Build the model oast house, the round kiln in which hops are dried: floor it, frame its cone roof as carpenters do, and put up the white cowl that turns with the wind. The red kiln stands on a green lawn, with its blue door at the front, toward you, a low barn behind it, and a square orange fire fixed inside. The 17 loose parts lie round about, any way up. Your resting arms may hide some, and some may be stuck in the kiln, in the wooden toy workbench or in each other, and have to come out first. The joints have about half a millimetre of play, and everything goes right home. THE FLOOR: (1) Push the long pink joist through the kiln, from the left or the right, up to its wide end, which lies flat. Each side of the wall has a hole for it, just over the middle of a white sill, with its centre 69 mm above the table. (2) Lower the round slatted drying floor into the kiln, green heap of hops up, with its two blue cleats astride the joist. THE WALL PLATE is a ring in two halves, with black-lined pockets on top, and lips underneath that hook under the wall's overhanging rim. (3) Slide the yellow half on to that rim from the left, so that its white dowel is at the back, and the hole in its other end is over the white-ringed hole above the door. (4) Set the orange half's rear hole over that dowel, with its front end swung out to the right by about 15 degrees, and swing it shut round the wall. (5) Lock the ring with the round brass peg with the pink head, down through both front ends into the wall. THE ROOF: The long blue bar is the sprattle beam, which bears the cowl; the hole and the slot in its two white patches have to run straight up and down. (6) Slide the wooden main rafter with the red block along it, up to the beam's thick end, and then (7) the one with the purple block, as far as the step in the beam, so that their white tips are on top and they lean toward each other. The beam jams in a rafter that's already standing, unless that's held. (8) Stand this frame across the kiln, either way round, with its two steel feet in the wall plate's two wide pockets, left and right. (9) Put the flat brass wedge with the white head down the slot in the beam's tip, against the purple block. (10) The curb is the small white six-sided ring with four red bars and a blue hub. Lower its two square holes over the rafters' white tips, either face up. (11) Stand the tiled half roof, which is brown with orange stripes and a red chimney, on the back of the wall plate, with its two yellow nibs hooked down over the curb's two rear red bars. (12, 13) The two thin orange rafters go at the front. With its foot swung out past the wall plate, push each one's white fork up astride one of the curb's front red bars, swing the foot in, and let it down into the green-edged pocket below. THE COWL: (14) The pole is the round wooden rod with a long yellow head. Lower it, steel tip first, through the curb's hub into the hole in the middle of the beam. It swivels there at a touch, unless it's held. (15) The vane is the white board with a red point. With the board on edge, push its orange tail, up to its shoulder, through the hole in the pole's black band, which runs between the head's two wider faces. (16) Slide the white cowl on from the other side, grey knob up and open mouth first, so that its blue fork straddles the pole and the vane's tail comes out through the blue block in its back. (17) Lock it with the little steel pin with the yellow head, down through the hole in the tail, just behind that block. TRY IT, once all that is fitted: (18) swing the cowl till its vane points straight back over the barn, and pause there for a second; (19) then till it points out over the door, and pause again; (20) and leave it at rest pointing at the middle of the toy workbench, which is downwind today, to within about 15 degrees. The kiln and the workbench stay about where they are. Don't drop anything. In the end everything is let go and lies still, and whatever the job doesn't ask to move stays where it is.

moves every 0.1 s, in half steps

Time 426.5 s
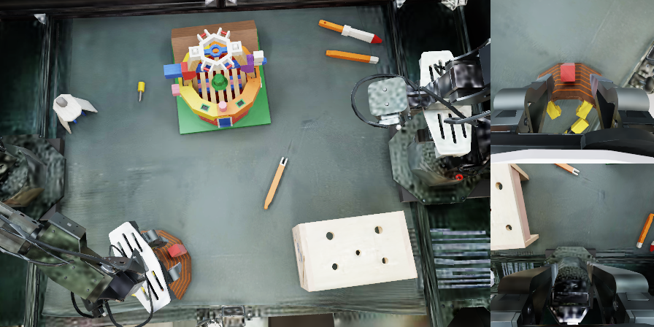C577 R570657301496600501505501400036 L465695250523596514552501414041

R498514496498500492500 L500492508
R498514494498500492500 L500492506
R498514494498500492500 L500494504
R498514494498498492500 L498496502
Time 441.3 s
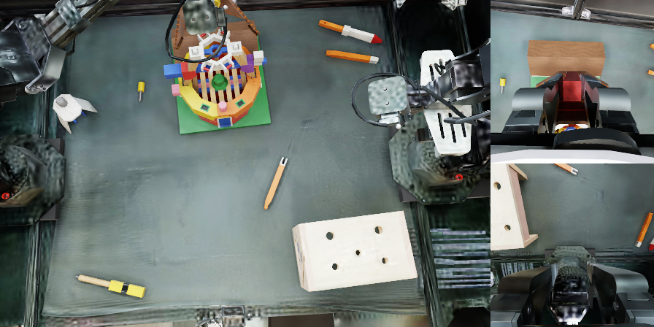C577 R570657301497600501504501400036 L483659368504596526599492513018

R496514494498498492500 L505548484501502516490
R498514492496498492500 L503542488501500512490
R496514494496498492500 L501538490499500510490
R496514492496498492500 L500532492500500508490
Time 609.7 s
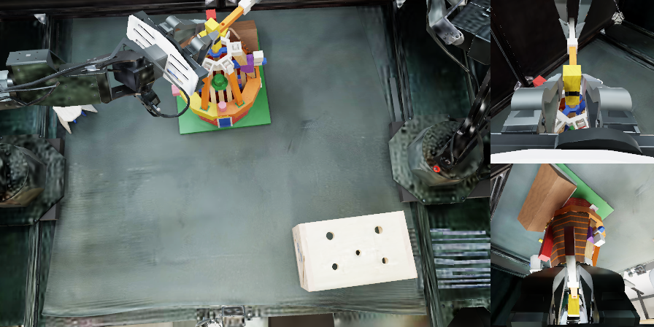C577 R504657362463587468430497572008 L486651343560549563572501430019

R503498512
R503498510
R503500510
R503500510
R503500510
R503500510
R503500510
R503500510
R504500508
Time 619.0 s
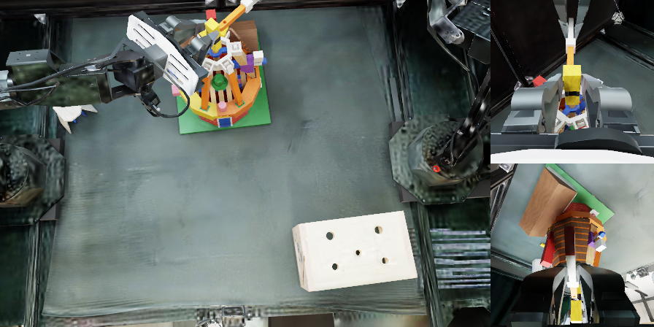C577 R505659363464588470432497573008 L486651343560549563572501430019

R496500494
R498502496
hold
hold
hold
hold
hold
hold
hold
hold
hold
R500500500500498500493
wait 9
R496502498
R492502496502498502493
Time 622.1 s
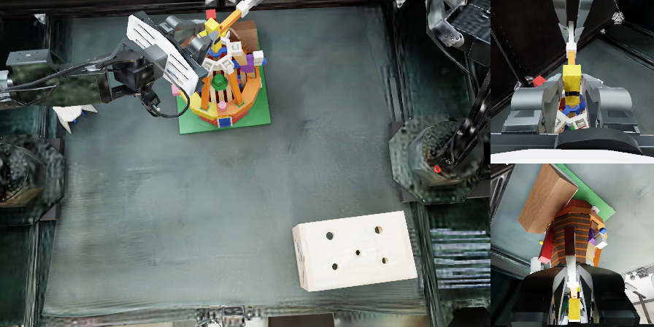C577 R503659361464589470430496572008 L486651343560549563572501430019

R489500487
R487500485
R489500487
R491500489
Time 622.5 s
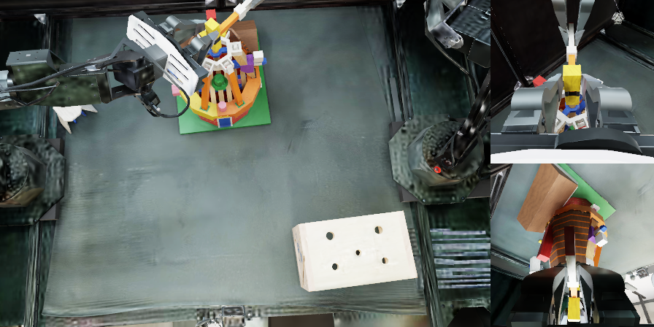C577 R502659360465589470430496571008 L486651343560549563572501430019

R494500496
R498500498
R498500498
R498500498
R498500498
R498500498
R498500498
R498500498
R498500498
R498500498
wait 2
R494500494
R492500492
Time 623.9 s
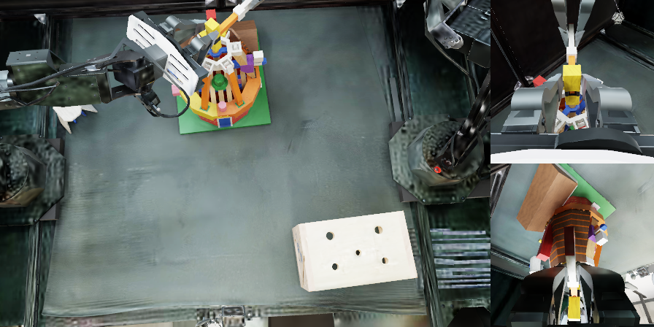C577 R502659359464589470431496572008 L486651343560549563572501430019

R491500489
R491500489
R491500489
R491500489498500502493
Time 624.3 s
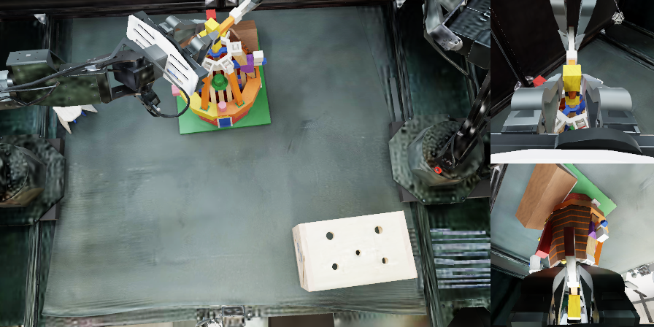C577 R500659358464588470431496572008 L486651343560549563572501430019

R490500491
R490500491
R492500492
R494500492
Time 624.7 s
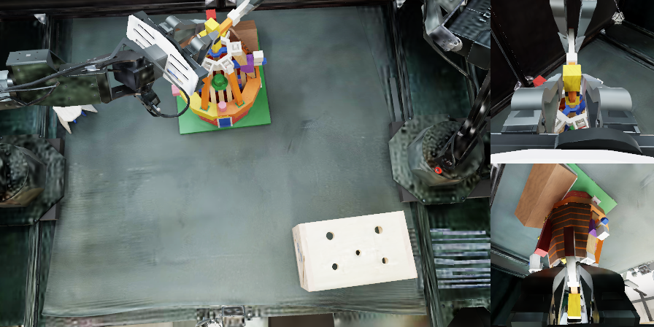C577 R500659357464588470431496572008 L486651343560549563572501430019

R496500496
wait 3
R496500496
R492500492
R487500487500500500493
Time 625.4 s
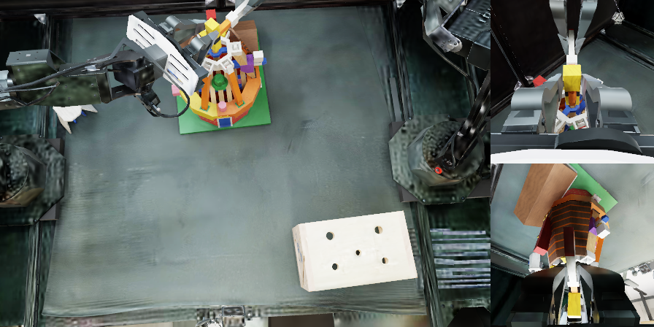C577 R499659356463588469431497573008 L486651343560549563572501430019

R487500483498500500493
R485500485
R487500487498500502493
R491502489
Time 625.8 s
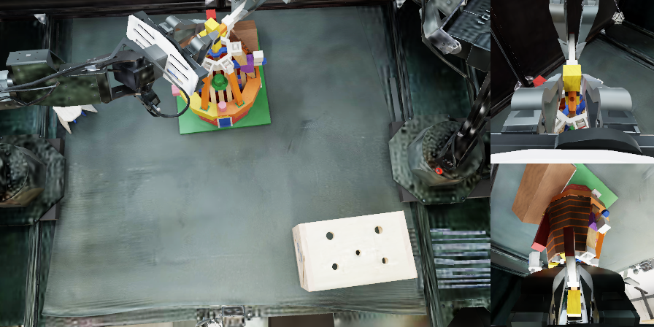C577 R497659354463588469432497573008 L486651343560549563572501430019

R492500492
R494500494
R496500496
R496500498
R496500496
R496500496
R496500496
R496500496
R496500498
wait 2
R494500494
R491500489
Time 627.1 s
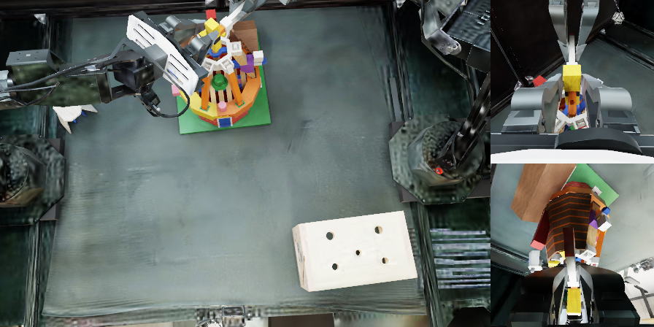C577 R496659353462587469432497573008 L486651343560549563572501430019

R487500487500500502493
R485500485
R489500489
R491500489498502500493
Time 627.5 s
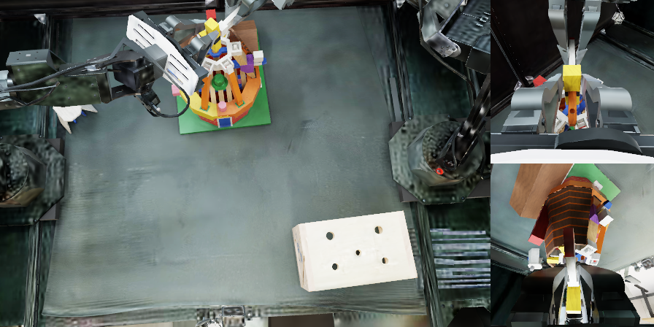C577 R494659351462587468432497573008 L486651343560549563572501430019

R489500489
R490500491
R492502496
R494502498
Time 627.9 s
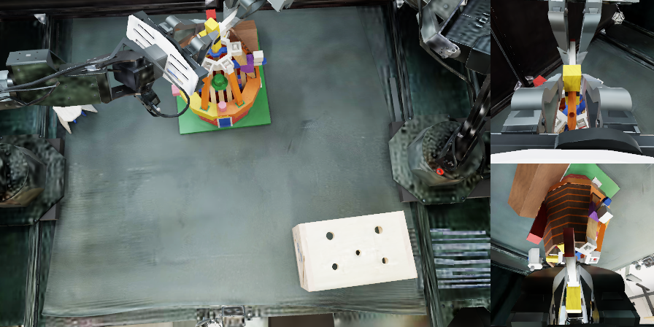C577 R494659350462587468433498574008 L486651343560549563572501430019

R496502498
R494502498
R494502498
R496502498
R496502498
R494502498
R496502498
R496502498
R496502498
R496502498
R496502498
R496502498
R496500498
R496500498 L500500500500500502514
R496500498 L502500500500502502513
R496500498 L500498500500500500511
L500486502
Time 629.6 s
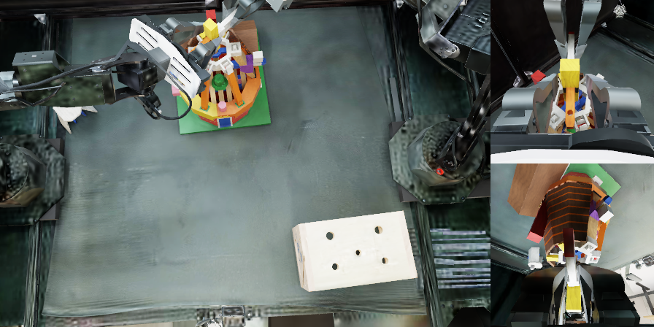C577 R493658350461586468433497574008 L486654343559552562572502430030

L500480502
L500480502
L500478502
L500478502
L500478502
L500478502
L500478502
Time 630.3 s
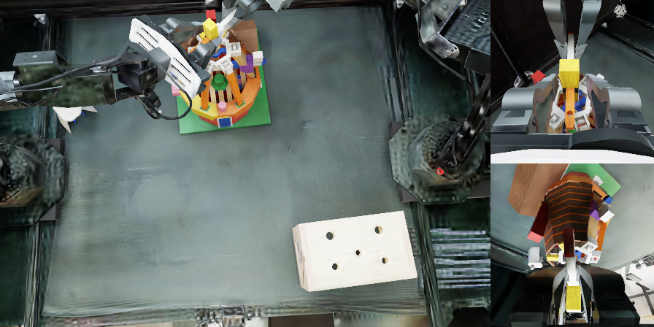C577 R493658350461586468433497574008 L486654343559552562572502430030

L498480500
L498482500
L500488500
L500490500
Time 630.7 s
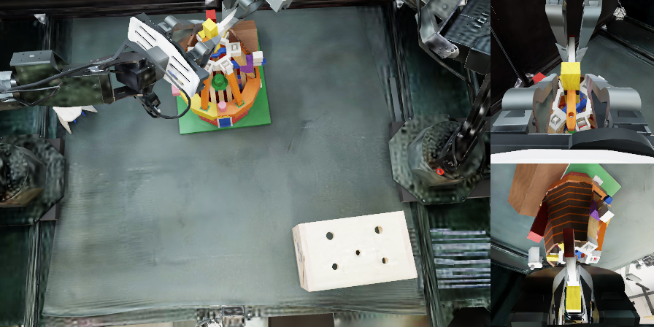C577 R493658350461587468433497574008 L486653343559551562572502430030

L500490500
L500490500
L500490500
L500490500
L502492500
L502494500
L502496500
L502496500
L502496500
L502496500
L502496500
L502496500
L502496500
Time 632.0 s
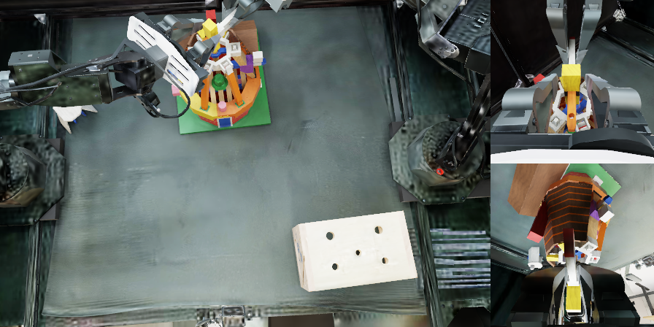C577 R493658350461587468433497574008 L486652343560550563572502430030

hold
hold
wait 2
L489492487
L477484479
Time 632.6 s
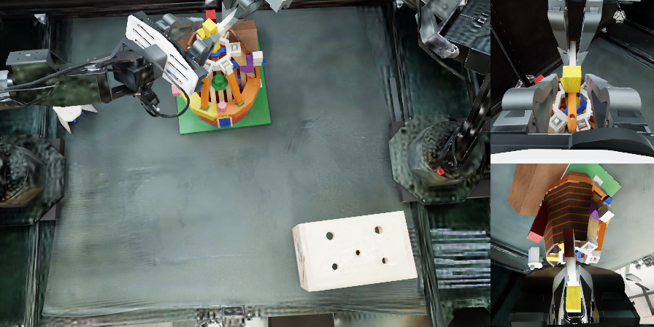C577 R493658350461587468433497574008 L485650343560550563572501431031

L458474469496496498500
L444476467494492498500
L432492492486482495500
L429506516478472493500
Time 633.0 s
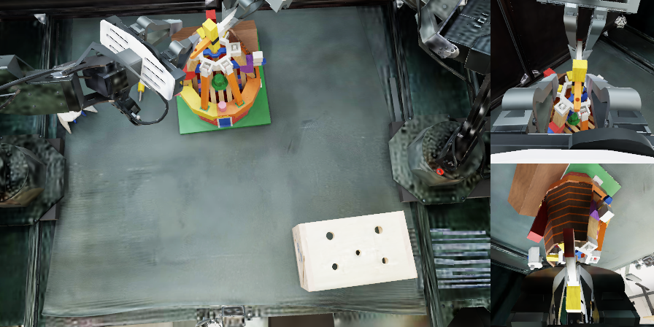C577 R493658350461587468433497574008 L477644339558550564576494436031

L426518532475464490500
L424524540475462490500
L424528538475462490500
L426528536475462490500
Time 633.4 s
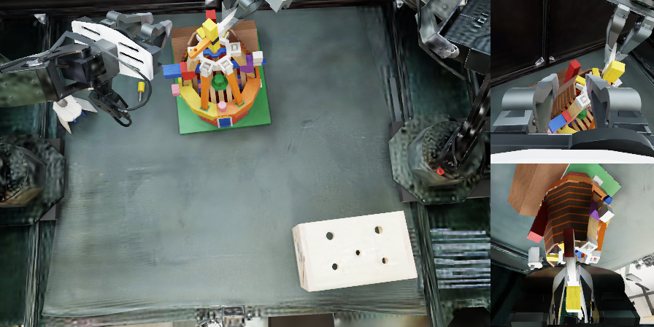C577 R493658350461587468433497574008 L465646344548555568587479455031

L426530530475462490500
L426532528475460490500
L426536524474460492500
L427538522474460492500
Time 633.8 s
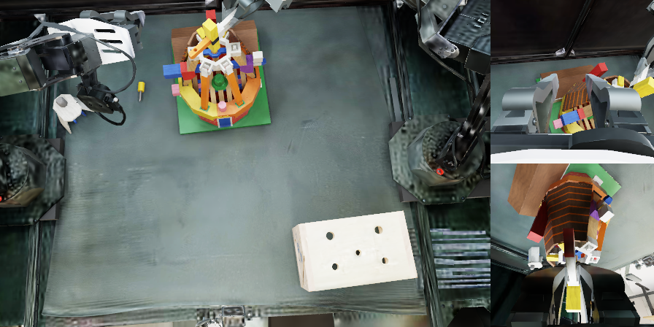C577 R493658350461587468433497574008 L453648348537562569592467480031

L429540520477460491500
L429542518477460491500
L433542512476462493505
L433544510476460493505
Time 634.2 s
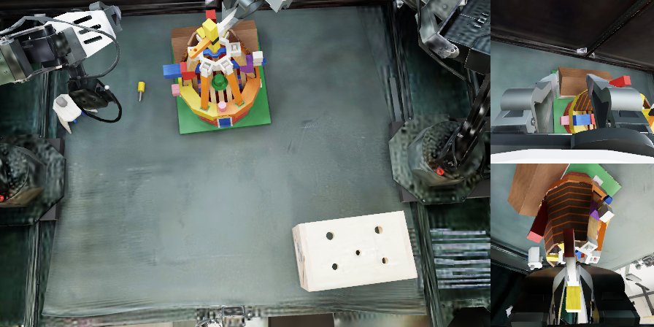C577 R493658350461587468433497574008 L441652351527568568590458507033

L435544508476460493500
L436544504476460493500
L438546502476458493500
L438546500476458493500
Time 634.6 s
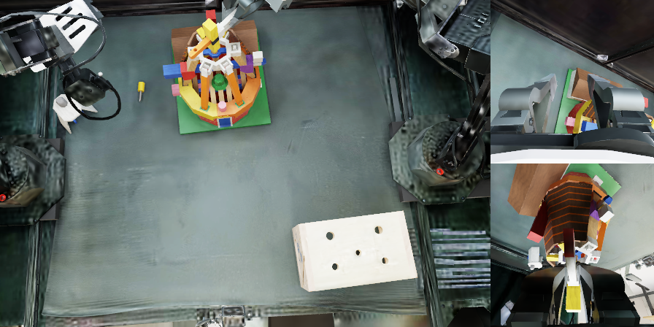C577 R493658350461587468433497574008 L431657352516575564582454533035

L440546498476458493500
L440546496476458495500
L444546493478458495500
L446544491478458495500
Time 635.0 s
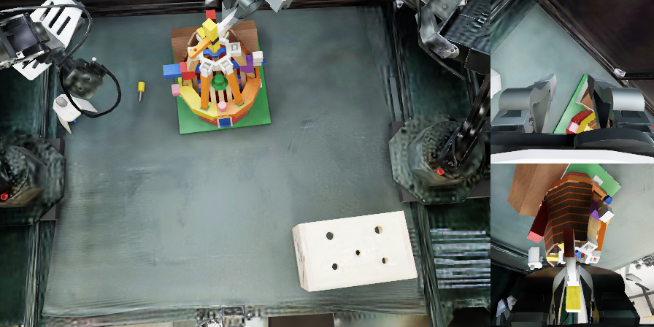C577 R493658350461587468433497574008 L422662351506581558568454558035

L449544489478458495500
L451544487478458495500
L453542485478456495500
L453542483478456495500
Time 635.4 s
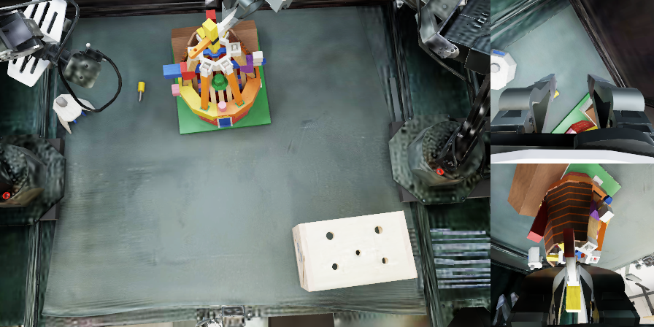C577 R493658350461587468433497574008 L414667349497587549547458577035

L455542483480456497500
L457542481480456497500
L463540482480456497505
L463540482478456499505
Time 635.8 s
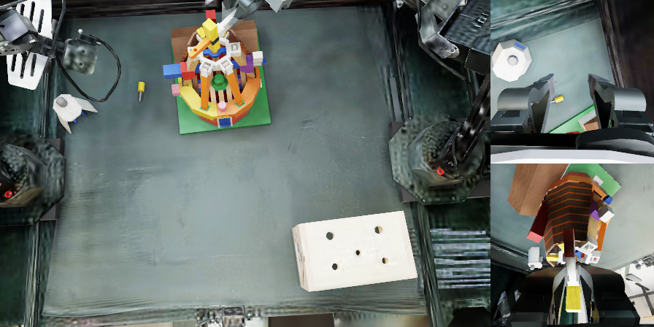C577 R493658350461587468433497574008 L408671346491592539523464590038

L465540480478456499500
L467538478478456499500
L469536478480456499500
L471536478480456501500
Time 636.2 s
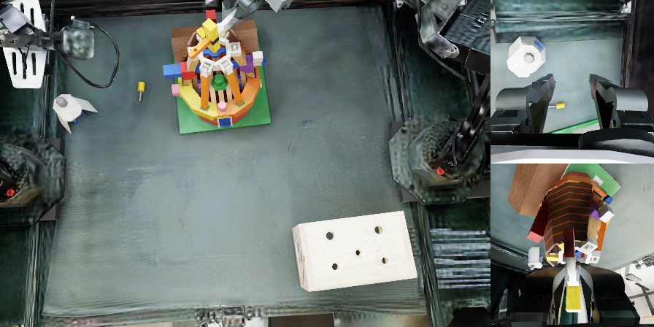C577 R493658350461587468433497574008 L403674344485595527497473596039

L473534478480456501500
L475534477478456501500
L479532479480456501500
L481530479480454503500
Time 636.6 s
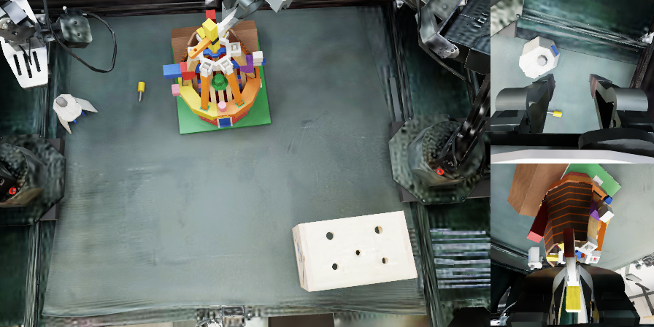C577 R493658350461587468433497574008 L400678340481597513471482594039

L485526479480456503500
L487522481480456501500
L491520485480456501500
L493516488482454501500
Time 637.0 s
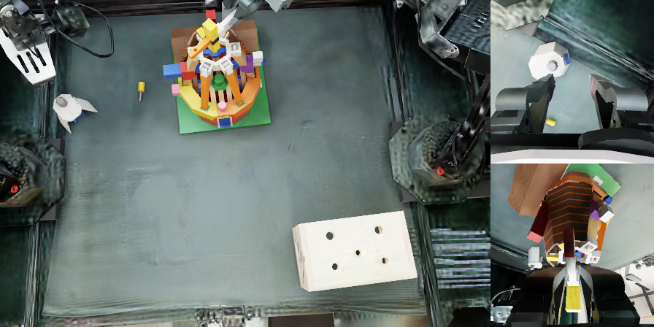C577 R493658350461587468433497574008 L397681337480598498447491584039

L495516488482454503500
L499514490482456501500
L500514492482456503500
L502512494482456503500
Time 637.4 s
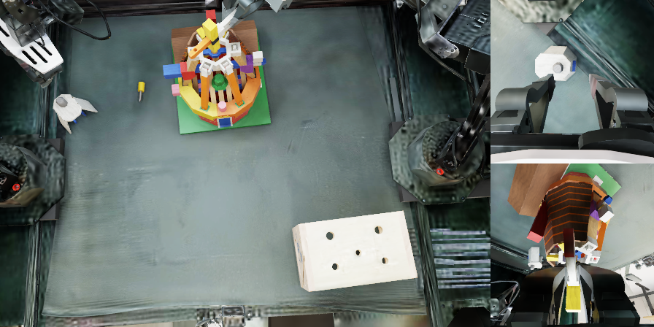C577 R493658350461587468433497574008 L397683336481597484426497568039

L502510496482456503500
L504510498482456503500
L504510500480456503500
L506510502480456505500
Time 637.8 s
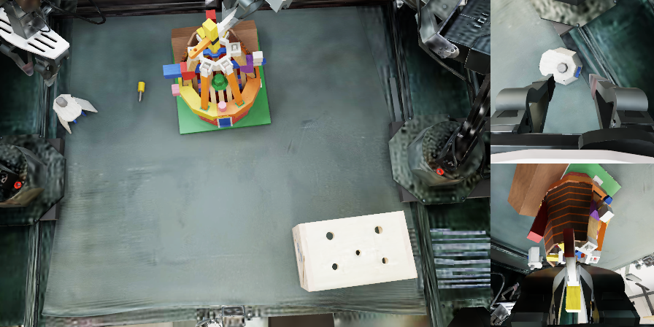C577 R493658350461587468433497574008 L398684336485595471411500546039

L506508504480456505500
L510508507480456505500
L509508511480456505500
L509508513480456505500
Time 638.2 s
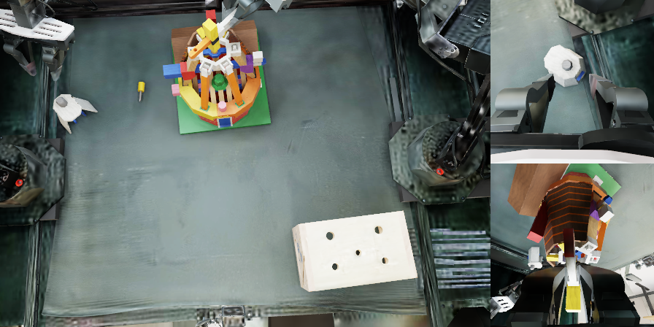C577 R493658350461587468433497574008 L400685338491590458402500521039

L508518504484464503500
L506526498486472503500
L504522494490484501500
L501522488492492500500
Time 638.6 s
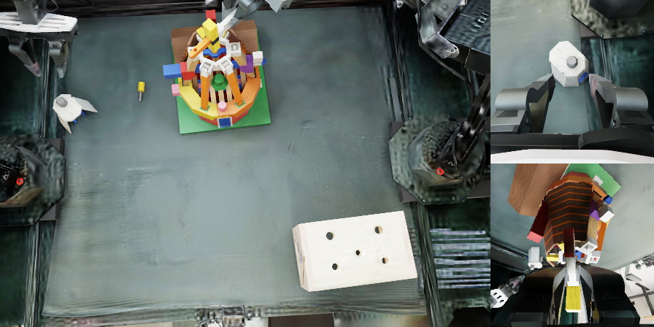C577 R493658350461587468433497574008 L401688339496588453400499507039

L499522484494496500500
L497524480494496500500
L497522480494498502500
L497522480
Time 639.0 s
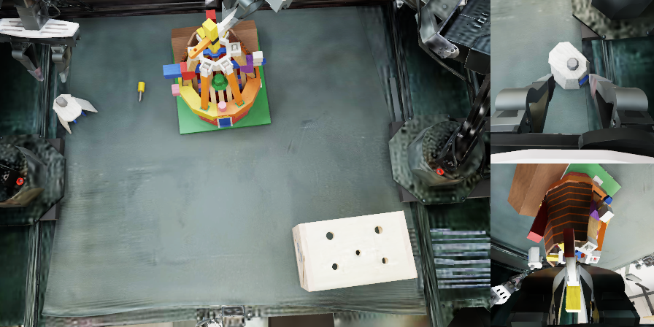C577 R493658350461587468433497574008 L401691338497588452400499506039

L497520482
L497520480
L499514484
L499508486
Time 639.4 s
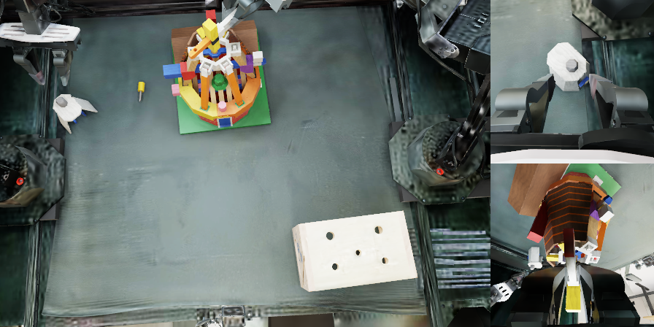C577 R493658350461587468433497574008 L401693337497588452400499505039

L499506488
L499506486
L499506486
L499506486
L499506488
L499506488
L499504490
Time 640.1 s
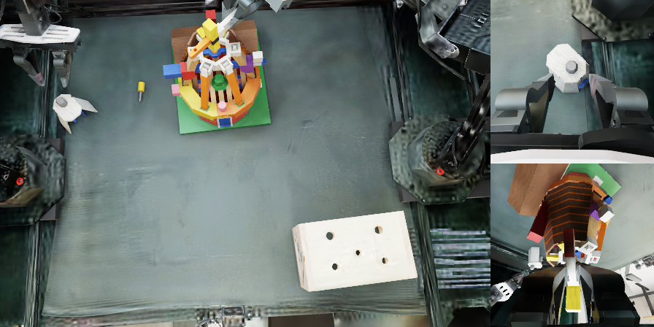C577 R493658350461587468433497574008 L400693336497588452400499505039

L498504492
L500504492
L500504492
L500504492
L500504492
L498504492
L500502494
L500502496
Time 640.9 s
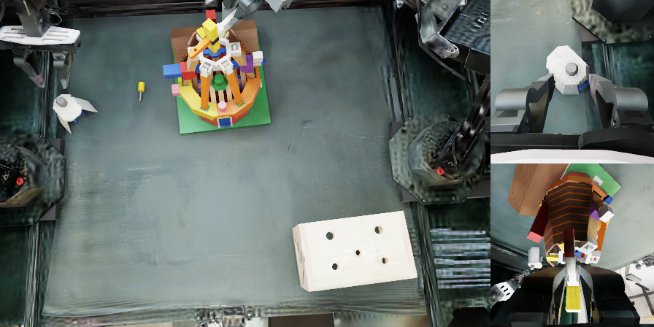C577 R493658350461587468433497574008 L400693336497587451400499505039

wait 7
L498512492
L499524486
L499528484
L501526484
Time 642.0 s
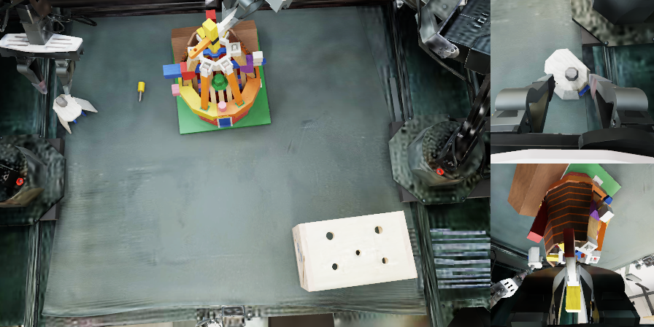C577 R493658350461587468433497574008 L400697333497587450400499505039

L501522488
L500514492
L500512494
L500512492
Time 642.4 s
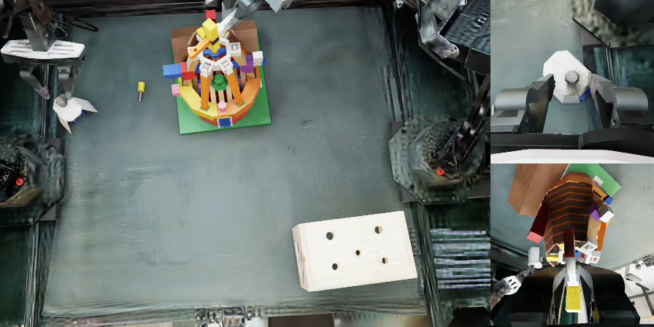C577 R493658350461587468433497574008 L400700332497587451400499505039

L498514492
L499516490
L498514492
L500508494
